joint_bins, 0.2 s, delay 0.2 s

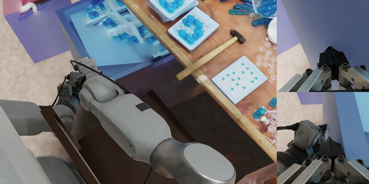R joints -2 87 -82 84 74 -26 17, 314 291 -165, 14 59 -79, 97 -23 0, 0. L joints 78 -71 -3 -75 -43 -24 -52, 331 381 -317, 58 59 -56, 72 -70 1, 0. Camera 171 -198 777, 24 32 -92, 80 -60 0

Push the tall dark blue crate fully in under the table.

129 127 128 128 128 128 127 0 128 127 128 128 129 127 128 0
